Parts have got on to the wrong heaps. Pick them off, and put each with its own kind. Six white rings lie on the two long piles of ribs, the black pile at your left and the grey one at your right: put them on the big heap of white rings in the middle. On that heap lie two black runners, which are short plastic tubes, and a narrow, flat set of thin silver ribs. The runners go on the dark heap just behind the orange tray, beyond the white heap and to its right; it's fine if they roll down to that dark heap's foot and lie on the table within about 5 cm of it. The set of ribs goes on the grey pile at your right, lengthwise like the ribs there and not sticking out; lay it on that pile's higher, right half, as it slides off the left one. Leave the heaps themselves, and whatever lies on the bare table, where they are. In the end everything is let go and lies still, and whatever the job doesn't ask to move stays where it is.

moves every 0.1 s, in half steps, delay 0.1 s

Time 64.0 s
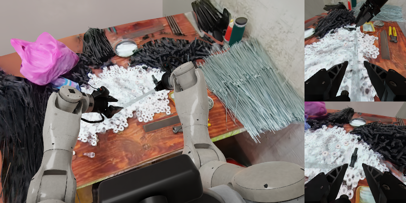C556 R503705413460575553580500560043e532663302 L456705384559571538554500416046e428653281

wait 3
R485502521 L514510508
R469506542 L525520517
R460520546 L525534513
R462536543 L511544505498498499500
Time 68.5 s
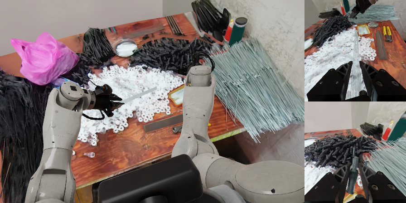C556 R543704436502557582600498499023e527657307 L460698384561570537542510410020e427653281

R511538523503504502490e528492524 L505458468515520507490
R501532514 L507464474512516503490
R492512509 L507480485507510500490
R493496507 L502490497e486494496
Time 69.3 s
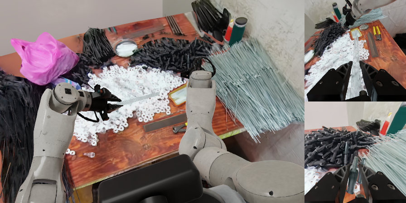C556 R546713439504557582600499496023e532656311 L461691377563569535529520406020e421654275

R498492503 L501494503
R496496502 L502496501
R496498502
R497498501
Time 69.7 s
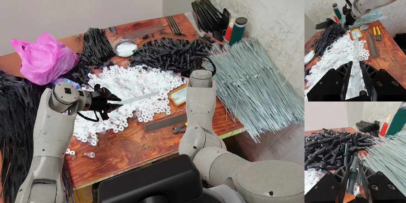C556 R546712440505556583600499495023e532655312 L461691377563569535529520407020e421654275

hold
hold
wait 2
R500500500500500500517
R500502500500500500517
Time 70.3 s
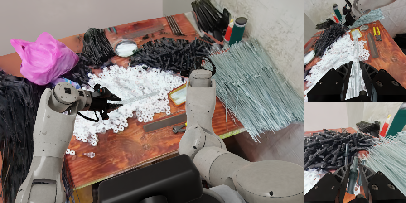C556 R546711440504556583600499495024e532655312 L461690377563569535529521407020e421654275

R500502500500500500513
hold
hold
hold
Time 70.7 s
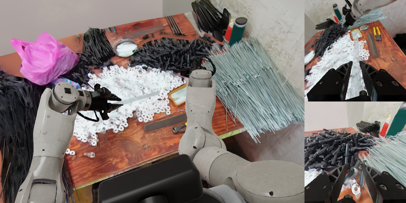C556 R546711440504556583600499495038e532655312 L461690377563569535529521407020e421654275

hold
R500472500
R498442499500496500500
R481416489503470495500
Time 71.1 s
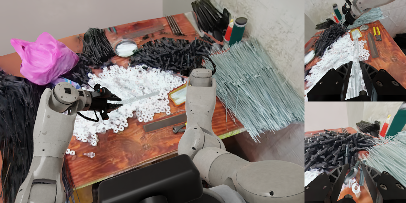C556 R546710439504557582600500495038e531655311 L461690377563569535529521407020e421654275

R470412472504448490500
R462426455504444486500
R449440445504444486500
R435458437503442488500
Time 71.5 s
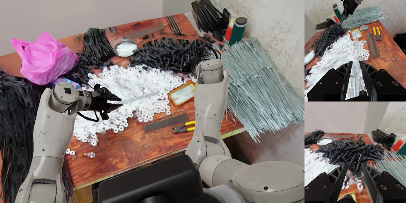C556 R536692433476555580594495533038e537661306 L461690377563569535529521407020e421654275

R436466435503442488500
R432474435503442488500
R430478434505442489500
R429480433505440489500
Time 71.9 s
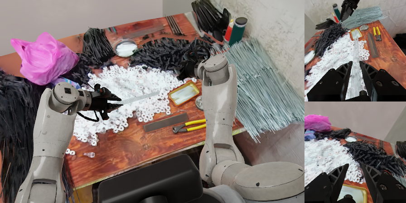C556 R521685419448557563571488570038e546665303 L461690377563569535529521407020e421654275

R427482432503440488500
R426480433502442489500
R425478435504442490500e542478528
R428484434504440490500e543472533
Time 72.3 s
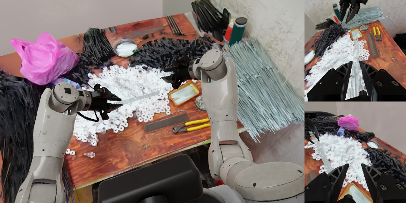C556 R505681404429560536533482593038e553663305 L461690377563569535529521407020e421654275

R430494431502440485500
R426500433503442488500
R427502436504442490500
R441514447501458494500e507474528
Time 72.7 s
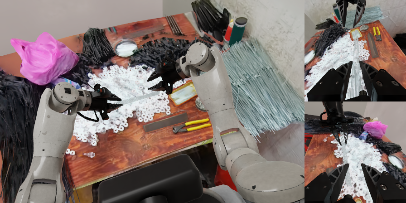C556 R489680389425566504488479597038e556658312 L461690377563569535529521407020e421654275

R459522461501474494500e511484516
R484520481501488494500
R493504496
hold
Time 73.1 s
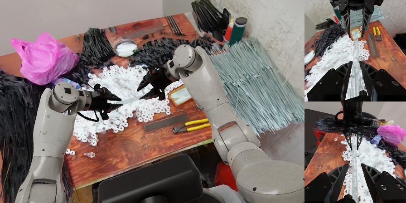C556 R482683382427568492471480594038e557655315 L461690377563569535529521407020e421654275

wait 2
R488508497
R472516492
R467528489
R472538492e509494505
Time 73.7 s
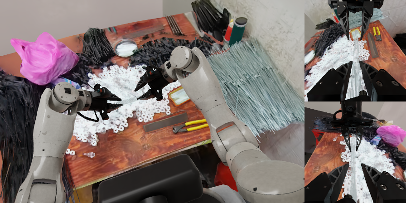C556 R479685382427568493471478593038e556655315 L461690377563569535529521407020e421654275

R485536498e520488510
R501532503
R499514502
hold
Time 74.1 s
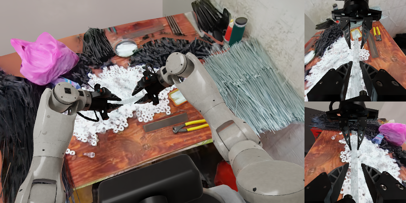C556 R476691382427568493471479593038e557654316 L461690377563569535529521407020e421654275

hold
hold
R498498499500500500470
R498500499500500500470
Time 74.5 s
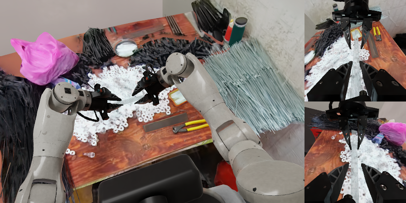C556 R476692382427568493471479593032e557654316 L461690377563569535529521407020e421654275

R499500497500500500483
R500500496500500500490e517490506
R499500497500500500491e517490506
R499500497498498499491
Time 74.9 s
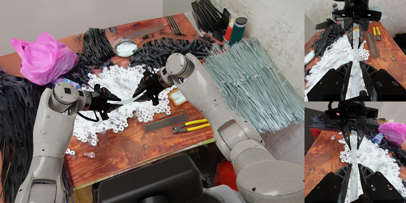C556 R476691382427568493472479594019e559653316 L461690377563569535529521407020e421653275

R499500497
hold
hold
hold
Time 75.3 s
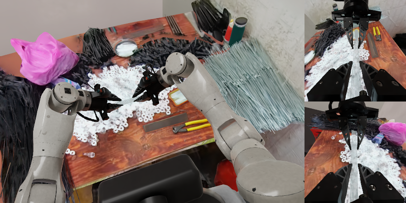C556 R476691382427568493471479594019e559653317 L461690377563569535529521407020e421653275

hold
L500500500500500500527
L500500500500500500527
L500500500500500500518
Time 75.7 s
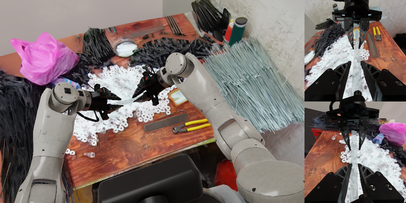C556 R476691381427568492471480594019e559653317 L461690377563569535529521407028e421653275

R504500505
R502500504
hold
hold
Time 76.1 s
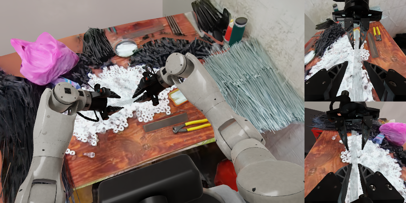C556 R476692381427568492471480594019e559653317 L461690377563569535529521407045e421653275

R517500506 L498492499
R535500512 L496486495
R561500519 L493480493
R577500524e548480506 L489478491
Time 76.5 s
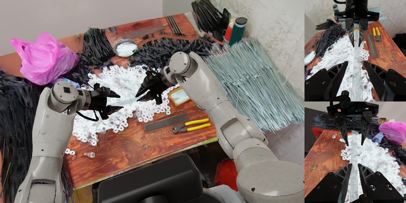C556 R481692383427568492471480593019e562652317 L461688377563569535529521407045e420653275

R599500530500514500490e570484493 L487476487e470486488
R614502532501524498490 L483474485498498499500e464484485
R620504527500532500490 L478478482497492498500
R620504527500540500490 L479478478493488493500
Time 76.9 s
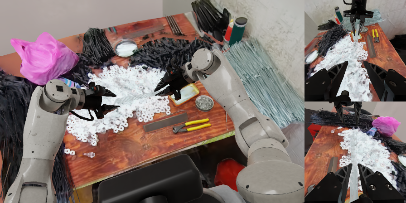C556 R502691389426568501483480596019e575650314 L457683374563569536531520407045e415651273

R623504521500542500490 L470480472491486492500
R623502517500542500490 L468480471492484490500
R623502517498542499490 L469484470492486490500e466492463
R623502517498542499490 L471488471491488492500e463488465
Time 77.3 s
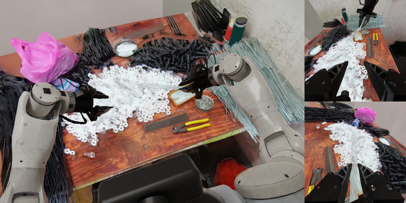C556 R527691395430567524514480597019e589650303 L452678369564566539542512410045e411652267

R624502515500542500490 L471494475491488495500
R625502514500542500490 L477494476493488493500
R627502515498542499490 L478496479494490494500
R626502516500542500490 L480494483496492495500
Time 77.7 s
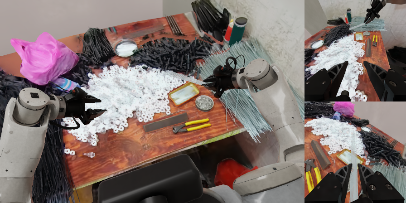C556 R553691399441568544543480588019e597649293 L446676364564566541550505414045e406651261

R626500516500542500490 L483496485496492495500e480490479
R627502515498542499490 L485498486496492495500e479488478
R628500517500542500490 L493504489
R626500516500542500490 L499504494
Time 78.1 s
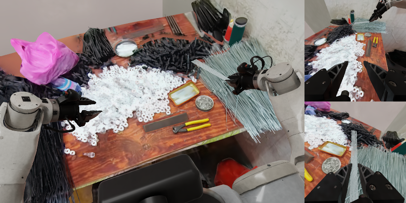C556 R579690403458568560568480570019e601649287 L443675362564564543555501417045e403649257

R626504516499544502490 L499504497
R624506515499544502490 L499504497
R622514516500542500490 L499504497
R618520518500540500490 L499504497
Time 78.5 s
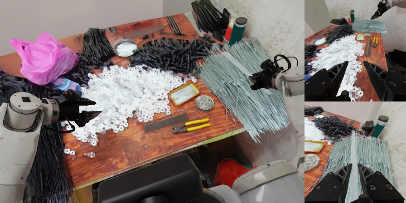C556 R606691407478568570587480545019e601649286 L443675362564564543555501417045e403649256

R591540511499528502490 L499504497e489488498
R566552510499516502490 Le489488498
R533556504499508502490
R509548501
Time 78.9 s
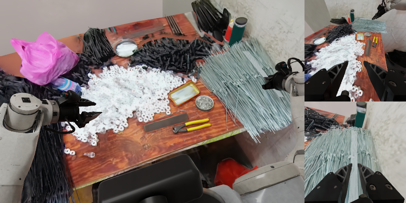C556 R623698410491568573593481530019e599649290 L442675361564564542555500417045e402648256

R498528499
R498510499
hold
hold
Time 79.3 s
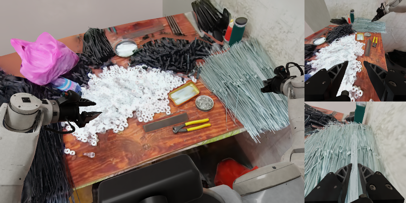C556 R624704410491568573594481529019e597650292 L443675361564564542555500417045e402648256

hold
hold
R500500500500500500529
R500500500500500500529
